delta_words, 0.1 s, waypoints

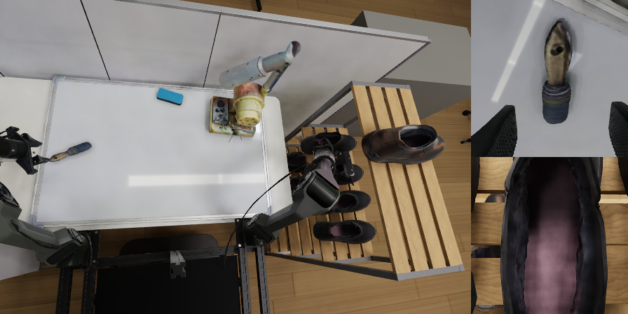R 638 937 286, 60 80 3, 9 -3 -100, 94. L -443 952 269, 32 92 21, -53 -1 85, 55. Camera 1057, 23 93 30, 97 -24 0

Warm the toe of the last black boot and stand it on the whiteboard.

R right 27 down 25 away 5 tipaway 2 open 1 L near 1 cw 1 open 1
